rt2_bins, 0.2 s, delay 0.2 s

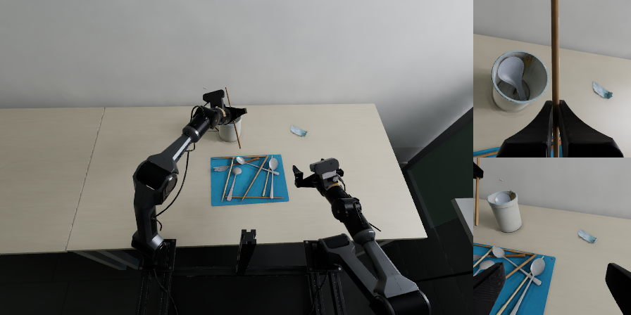R 252 -233 245, 87 23 -44, 26 -97 1, 100. L 479 38 243, 65 -36 -67, -6 -90 42, 5. Camera -188 39 1046, 51 -2 -86, 0 -100 2

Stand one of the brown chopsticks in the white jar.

0 128 128 128 128 128 128 0 141 134 141 138 103 121 255
